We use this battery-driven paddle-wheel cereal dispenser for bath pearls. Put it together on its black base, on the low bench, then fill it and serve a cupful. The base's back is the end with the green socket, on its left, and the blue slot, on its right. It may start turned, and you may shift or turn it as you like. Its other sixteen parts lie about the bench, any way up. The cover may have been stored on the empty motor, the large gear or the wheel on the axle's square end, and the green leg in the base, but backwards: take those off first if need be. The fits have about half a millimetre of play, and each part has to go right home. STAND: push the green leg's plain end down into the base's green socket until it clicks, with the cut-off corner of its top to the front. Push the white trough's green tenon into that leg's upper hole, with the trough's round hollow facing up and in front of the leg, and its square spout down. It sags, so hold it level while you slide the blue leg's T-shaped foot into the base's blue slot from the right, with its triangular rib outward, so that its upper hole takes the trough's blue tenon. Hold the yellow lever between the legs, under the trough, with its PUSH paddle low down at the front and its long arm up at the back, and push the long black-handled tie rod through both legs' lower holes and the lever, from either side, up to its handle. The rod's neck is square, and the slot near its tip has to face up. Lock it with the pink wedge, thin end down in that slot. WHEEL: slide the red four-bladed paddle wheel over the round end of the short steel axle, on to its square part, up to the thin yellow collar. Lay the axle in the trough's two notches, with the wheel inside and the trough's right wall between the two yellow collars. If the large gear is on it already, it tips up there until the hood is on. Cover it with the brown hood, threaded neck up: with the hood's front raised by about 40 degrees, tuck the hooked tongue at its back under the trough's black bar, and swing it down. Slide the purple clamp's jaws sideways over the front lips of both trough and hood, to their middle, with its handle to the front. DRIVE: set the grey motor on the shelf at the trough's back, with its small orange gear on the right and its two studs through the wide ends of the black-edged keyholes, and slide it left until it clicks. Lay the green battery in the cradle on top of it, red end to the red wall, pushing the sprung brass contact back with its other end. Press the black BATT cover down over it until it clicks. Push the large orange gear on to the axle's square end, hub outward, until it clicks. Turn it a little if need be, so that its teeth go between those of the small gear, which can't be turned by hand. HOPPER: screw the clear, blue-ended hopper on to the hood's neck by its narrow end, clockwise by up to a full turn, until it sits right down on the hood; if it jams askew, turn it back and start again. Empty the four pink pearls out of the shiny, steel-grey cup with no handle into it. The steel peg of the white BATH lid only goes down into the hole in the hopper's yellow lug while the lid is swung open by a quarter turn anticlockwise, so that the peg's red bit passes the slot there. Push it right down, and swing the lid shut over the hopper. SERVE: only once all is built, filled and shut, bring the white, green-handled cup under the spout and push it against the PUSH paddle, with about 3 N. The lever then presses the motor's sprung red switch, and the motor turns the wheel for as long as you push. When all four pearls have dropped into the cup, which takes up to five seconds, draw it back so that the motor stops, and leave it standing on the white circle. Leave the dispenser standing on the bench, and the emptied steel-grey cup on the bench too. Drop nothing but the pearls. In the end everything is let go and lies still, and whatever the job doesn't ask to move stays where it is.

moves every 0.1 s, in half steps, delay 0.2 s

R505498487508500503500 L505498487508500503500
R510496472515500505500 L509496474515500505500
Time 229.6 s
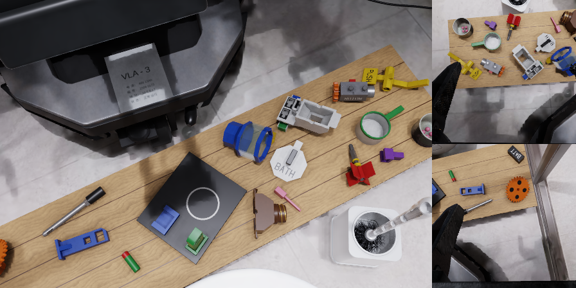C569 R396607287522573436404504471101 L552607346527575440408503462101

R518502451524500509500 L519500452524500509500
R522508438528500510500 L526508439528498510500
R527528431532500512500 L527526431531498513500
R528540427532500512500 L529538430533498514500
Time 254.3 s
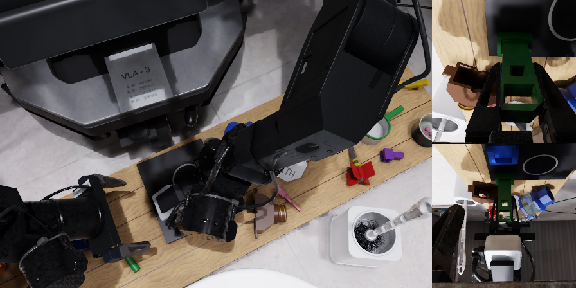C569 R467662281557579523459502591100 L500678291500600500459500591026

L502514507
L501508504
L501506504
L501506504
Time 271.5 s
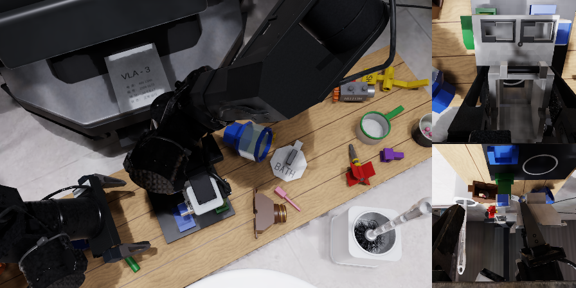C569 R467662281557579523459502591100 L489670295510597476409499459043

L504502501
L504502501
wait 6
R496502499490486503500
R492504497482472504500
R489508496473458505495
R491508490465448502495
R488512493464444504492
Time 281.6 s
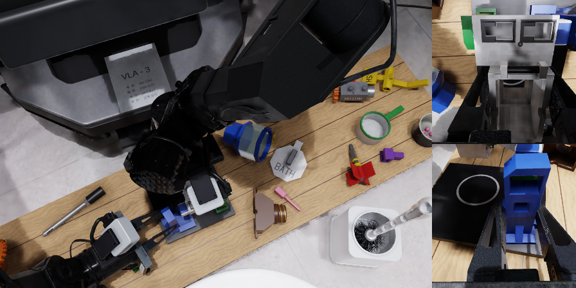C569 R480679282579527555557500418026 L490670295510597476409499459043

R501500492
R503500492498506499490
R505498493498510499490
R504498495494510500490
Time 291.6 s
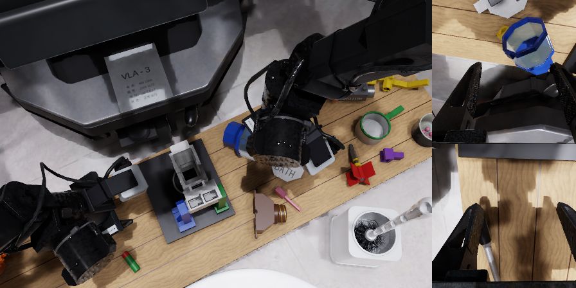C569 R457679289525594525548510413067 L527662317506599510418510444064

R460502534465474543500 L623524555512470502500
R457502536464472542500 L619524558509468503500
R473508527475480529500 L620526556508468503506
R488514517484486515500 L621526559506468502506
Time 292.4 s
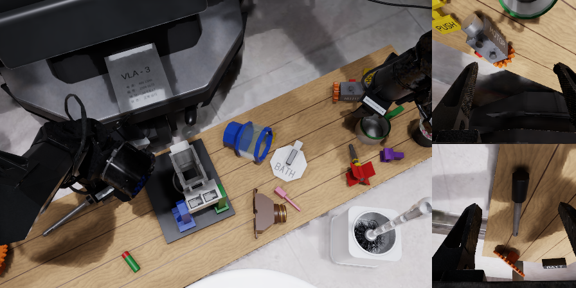C569 R444681296480597490565506424069 L570671337489598519444510418070

L621526560492466497500
L619524560488466498500
L588524544492476497500
L559524532497484497500
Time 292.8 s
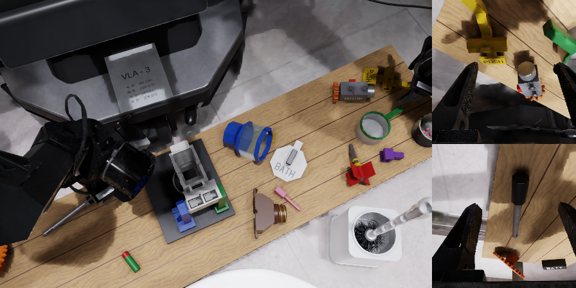C569 R444682296480597489565505424069 L592676347484598511464505407070

L520520509496494499500
L507514505
L499508502
L497504501
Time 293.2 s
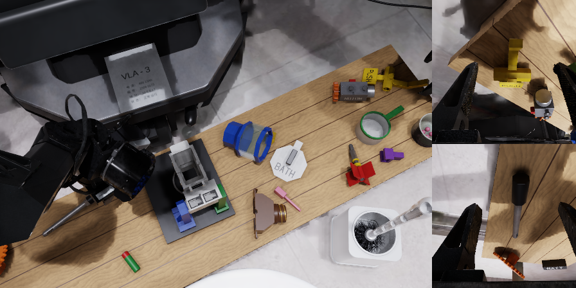C569 R444682296480597489565505424069 L601680352485599507473503404070

hold
hold
hold
R497518497499500496473 L498518499499500502467
R495532496498500493473 L496530501499500504467
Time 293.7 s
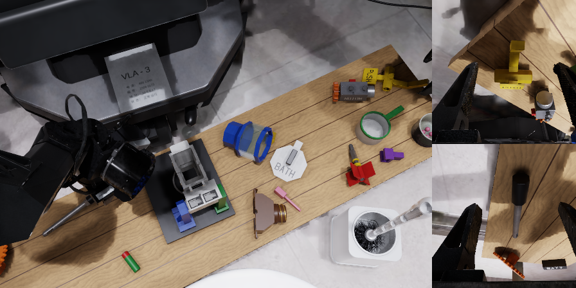C569 R444682296480597489565505424069 L601680353485599507473503404070

R488536498498502495484 L494534500499502504480
R489528502 L499524497
R493520502 L501520496
R496516499 L501518498
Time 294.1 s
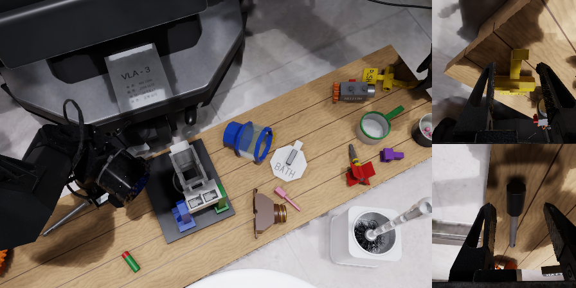C569 R444687294483598487565501424043 L600685353483598507473502404038

R498514499 L498518499
R499514497 L498516499499500502500
R503510497 L500512500
R503506497 L500512500
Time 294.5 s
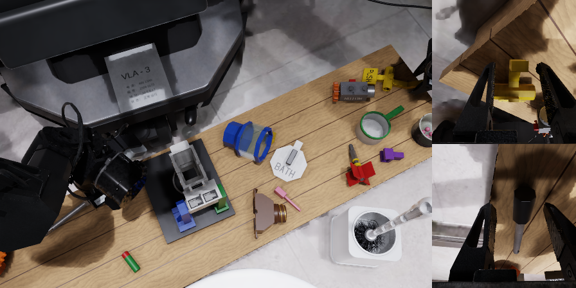C569 R442690295482598487565502424043 L600688353483598506473501404038

R503502499 L498514499
L499512497
R502502501501500498460 L499506497498500499463
R502500501501500498460 L501502498498500499463
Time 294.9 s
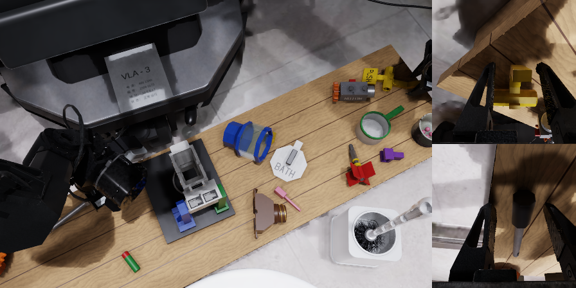C569 R442691294482598487565501424043 L599690353482598506473501404038

R500500500500500500472 L501500498498500499477
R500500500500500500484 L500500500500500500490
R500500500500500500484 L500500500500500500490
R500500500500500500484 L500500500500500500490
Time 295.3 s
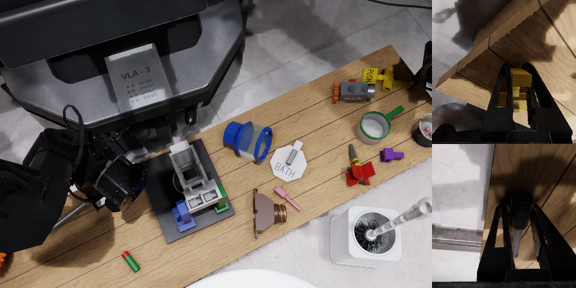C569 R443691294483598487565501424017 L600691353483598506473501404011

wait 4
R499480502 L502480501
R501462503 L502460501
R501454496503522492490 L505426498
R503456491505544487490 L510402495
R504470484507556486490 L510380497
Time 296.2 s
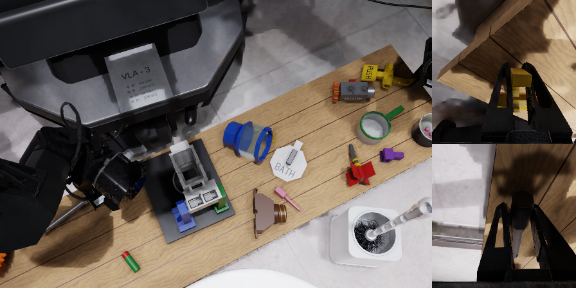C569 R443688295484598488562501422017 L599687354482598506473501404011

R502482482508560484490 L507368498
R502488484506560483490 L508364496
R499488485506560483490 L510366491
R501488485510562484490 L488396455499514491490
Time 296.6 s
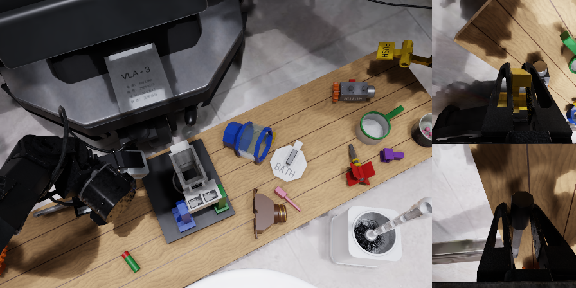C569 R444682292492600498527500404017 L599664353482598506472501404011

R501488485511562487490 L467424420499530485490
R502488484511560487490 L444462389497544484490
R500490487513560488490 L439486380497546486490
R499490485513560488490 L433498378492546487490
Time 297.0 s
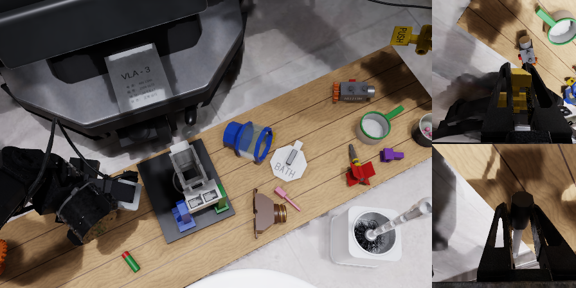C569 R445680290504600506483507402017 L596647344489599509461504408011

R501488485516560486490 L430498381489546483490
R501488485517560487490 L426496380485544482490
R502488484519560490490 L423496379485542484490
R500490483519560490490 L415498389483538483490
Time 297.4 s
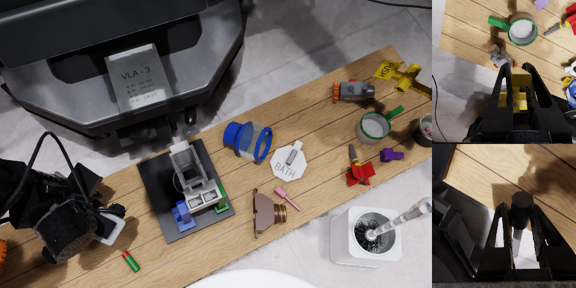C569 R446679288518597513444521420017 L584646322504600507437508423011

R502488484519558488490 L408500395478536484490
R499488485523558489490 L399498402476534485490
R500488487525558490490 L395500409476532485490
R502490484525556490490 L387502417473528486490
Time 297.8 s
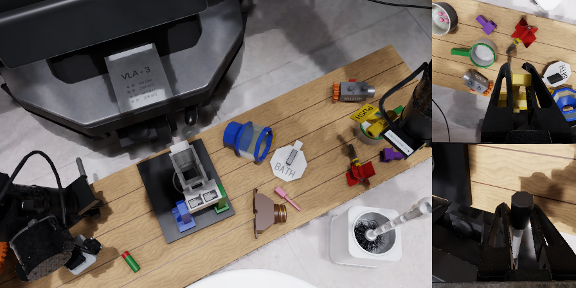C569 R447676285532593517418536455017 L569646301518598493421511440011

R501488485527554489490 L382504426473526486490
R498490487531554490490 L377504439472520488490
R498492489531554490490 L373502446471516492490
R500492487533552491490 L369504457470514494490
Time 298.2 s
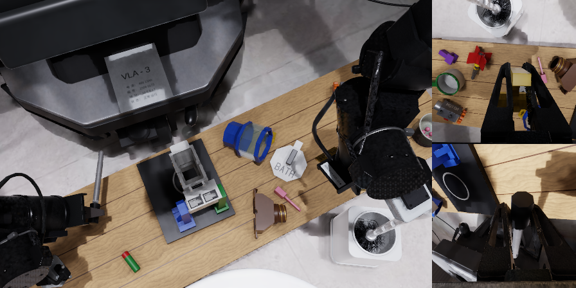C569 R448674283547586519412548499017 L549646285528592471413511452011

R500490487536552489490 L367504463470510494490
R501490485538550490490 L365504468472504496490
R501490485538548488490 L364502470470502500490
R504490484540546489490 L372514473471498502490
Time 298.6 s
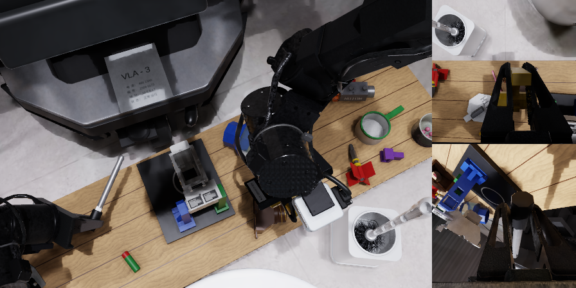C569 R449672279561577519425549544017 L525646276531581451411508456011

R502492484542544490490 L380530480475496504490
R502490484545544488490 L427576491489498502490
R501490485545542487490 L469608497499498504490
R502492490536532489490 L505592498509494503490
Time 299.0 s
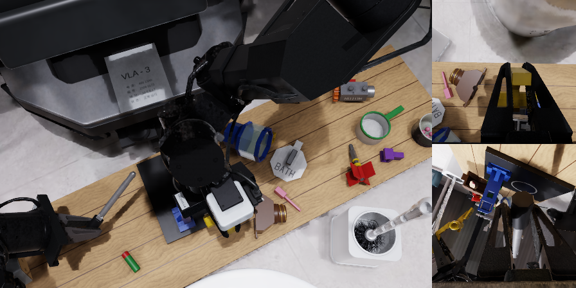C569 R450669277573566519449534579017 L502650272531572438411499454011

R501496492526524492490 L514560497517492506490
R500498494512512496490 L510530491519494511490
L509522488521494512490
L512516491518496509490
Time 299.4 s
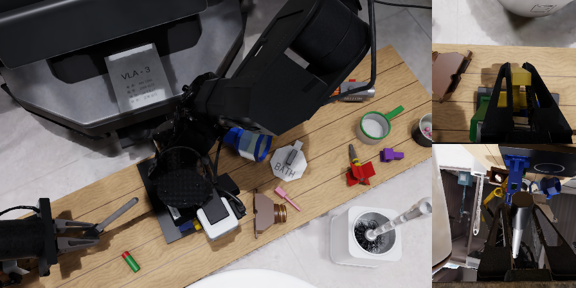C569 R451667274581557516469517594017 L500666273529579445412499452012

L510508491512498507490
L507502492505498504490
L507498492
L506496494
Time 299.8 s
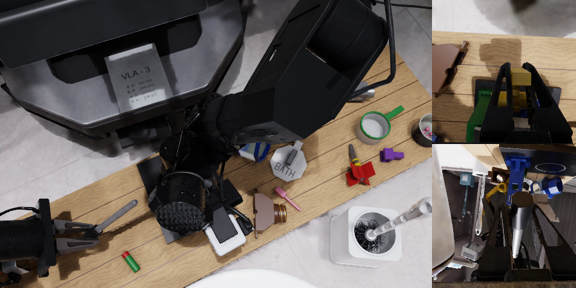C569 R451667274581556516470516594017 L500670273525586455413499451012

L506496494
L506496494
L506496494
L506498496
L503500497
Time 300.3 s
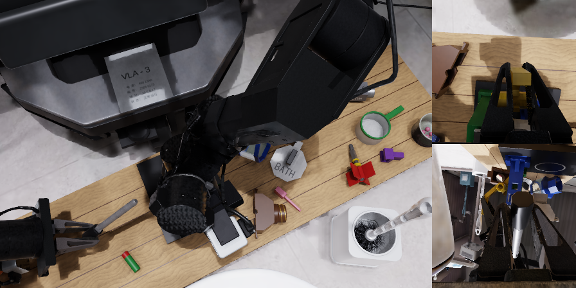C569 R451667274581556516470516594017 L500669272525586456413499450012

hold
hold
hold
hold
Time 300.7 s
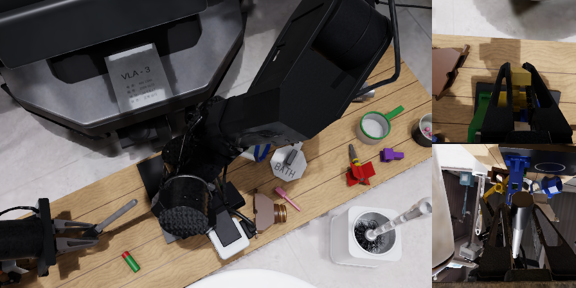C569 R451667274581556516470516594017 L501669272525586455413499450012

L498502506
L497504509
L493506512
L491506514
L491506514
L490504516
L496502511502506501490
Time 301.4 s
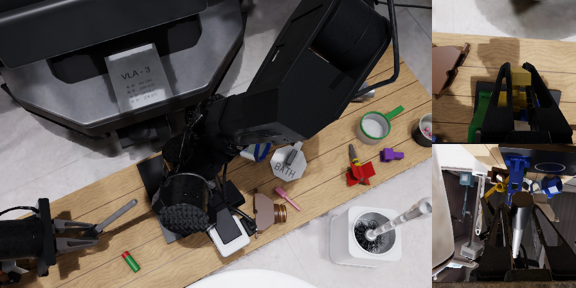C569 R451667274581556516470516594017 L501670272525586455414499449012

L501502509502508501490
L499502508503508499490
L495498507501508498490
L491498507502508501490
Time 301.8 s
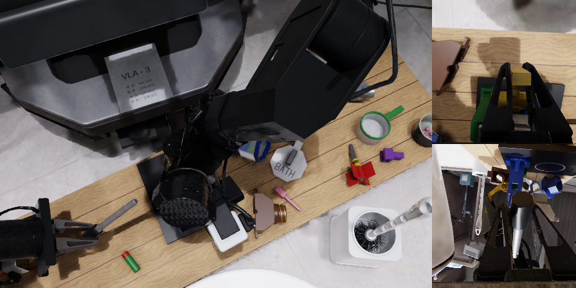C569 R451667274581556516470516594017 L500670274523586455412499452012

L488500509502508501490
L489500513499506497490
L489500519495504496490
L486498521493504495490
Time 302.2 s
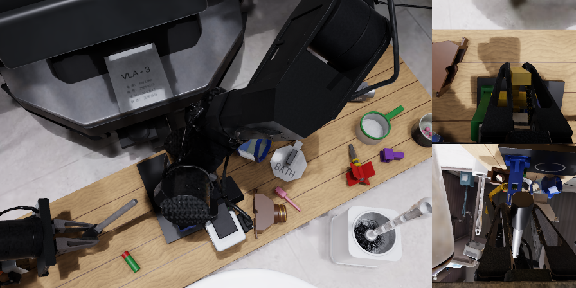C569 R451667274581556516470516594017 L499670275521586454410498456012

L484498522493506495490
L481498523495506496490
L480498527495506496490
L477500530496508494490
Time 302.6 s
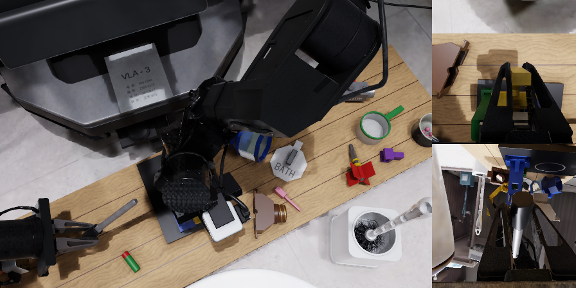C569 R451667274581556516470516594017 L499669275524582448411498455012

L474500531496510494490
L473502527501510498490
L474506525504508501490
L477506523506508502490
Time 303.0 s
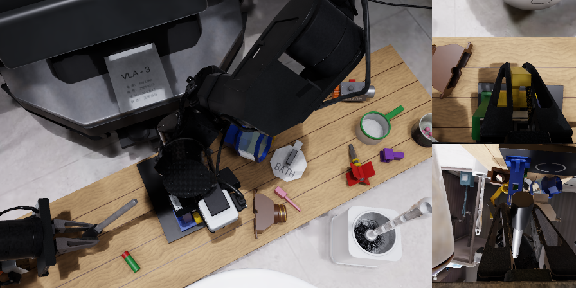C569 R451667274581556516470516594017 L500668276527577443411498455012

L477506523506508500490
L475506521506508500490
L477506522506508500490
L488504510
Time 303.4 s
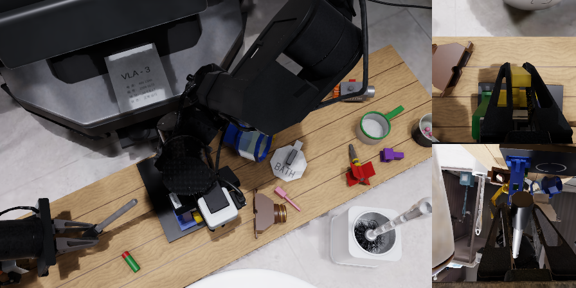C569 R451667274581556516470516594017 L499668277527578443410499456012

L504498495
L506498494
L506498494
L504498495
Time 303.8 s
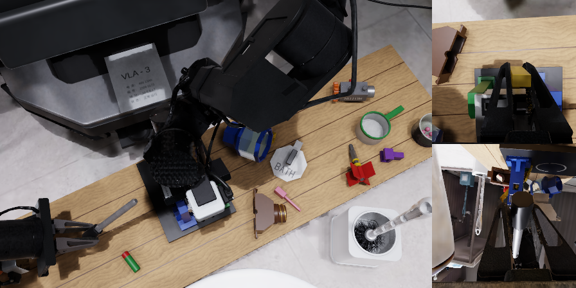C569 R451667274581556516470516594017 L495669281524579444408500460012

L504498495
L504498495
L503498497
hold
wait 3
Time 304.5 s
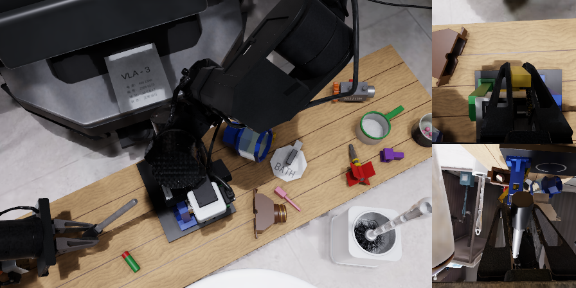C569 R451667274581556516470516594017 L496669280525579444409500459012

L503498499
L503496497
L503498499
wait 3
L501500504
L499498508
L500498506
L497498503
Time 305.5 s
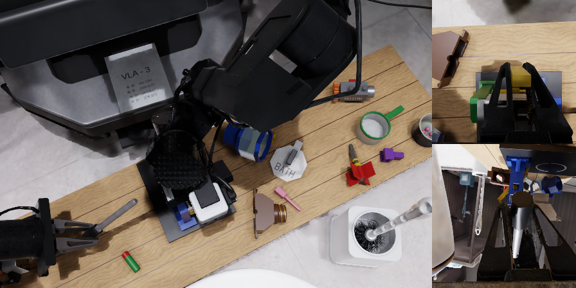C569 R451667274581556516470516594017 L496668280525579444409500459012

hold
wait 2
R505506498495500513490
R510512495488500528490
R520516492481498540490
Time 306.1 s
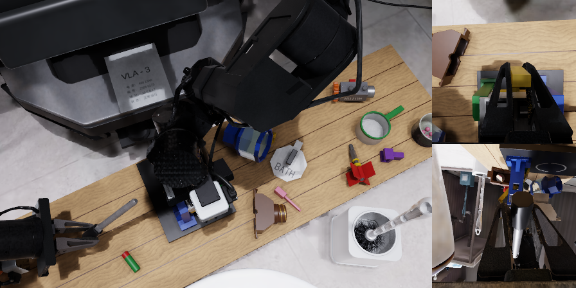C569 R450668274580558516470515594017 L497668280525579444409500459012

R524518485476496549490
R524520485474496550490
R528518482470494547490
R526522492476494536490
